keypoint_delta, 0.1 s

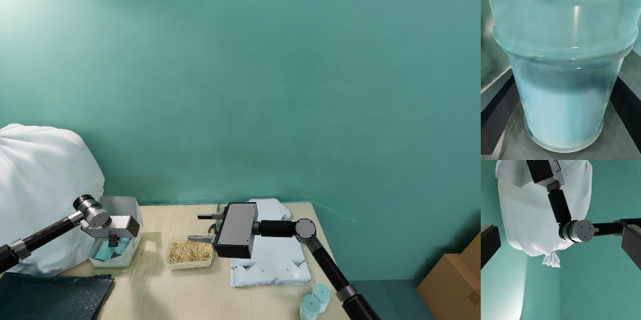R -124 512 431, -97 17 18, -18 -1 -98, 69. L -443 733 561, 0 95 31, -100 0 -1, 47. Base. Camera 770, 0 55 83, 100 1 0

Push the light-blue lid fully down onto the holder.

R500500500501500505499500496 L499503499489500501513500501 B500500500
